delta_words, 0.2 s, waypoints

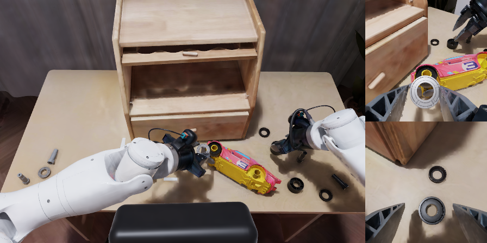R 329 785 482, -31 85 42, 81 1 58, 64. L 58 705 401, 60 62 50, 65 0 -76, 37. Camera 853, 1 81 58, 100 -1 0

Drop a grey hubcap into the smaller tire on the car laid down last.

R left 1 up 1 tipaway 0 close 1 L right 4 down 15 tipaway 0 close 37
